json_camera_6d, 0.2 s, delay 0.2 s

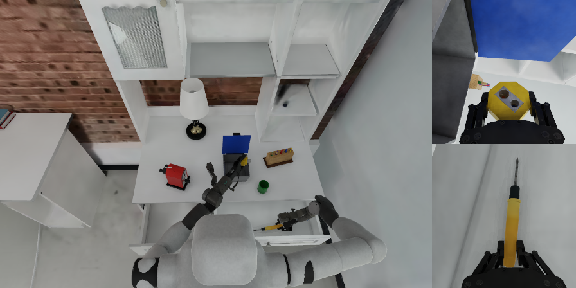R 338 444 1289, -57 54 62, -27 -83 49, 18. L 141 83 1217, 61 -63 49, -10 -67 -74, 54. Camera 1195, 1 -57 -82
{"right": {"position": [0.338, 0.444, 1.289], "rotation": [-0.778, -0.109, -0.618, -0.269, -0.832, 0.486], "gripper": 0.018}, "left": {"position": [0.141, 0.083, 1.217], "rotation": [-0.789, -0.401, 0.466, -0.098, -0.666, -0.740], "gripper": 0.054}}

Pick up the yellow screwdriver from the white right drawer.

{"right": {"position": [0.337, 0.453, 1.301], "rotation": [-0.777, -0.113, -0.619, -0.266, -0.832, 0.486], "gripper": 0.038}, "left": {"position": [0.140, 0.083, 1.218], "rotation": [-0.789, -0.402, 0.465, -0.097, -0.666, -0.740], "gripper": 0.014}}
